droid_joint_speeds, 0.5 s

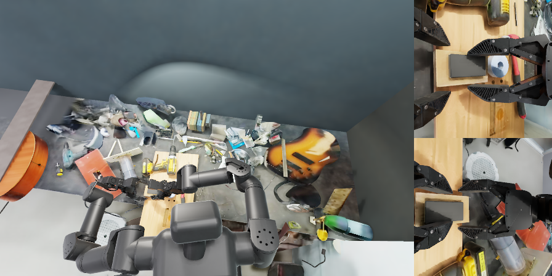R joints -69 -6 100 -95 -74 37 -14, 298 264 73, 8 66 -74, 99 -12 0, 54. L joints 7 53 -5 -89 1 -15 -81, 301 305 39, -8 -66 -74, -99 12 1, 84. Camera 32 -40 1308, 44 -1 -90, -3 -100 0

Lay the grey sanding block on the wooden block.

[-0.19, -0.42, -0.19, -0.62, -0.27, 0.16, -0.16, 0.48, 0.09, 0.24, 0.31, -0.01, 0.36, -0.03, -0.26, 0.22]
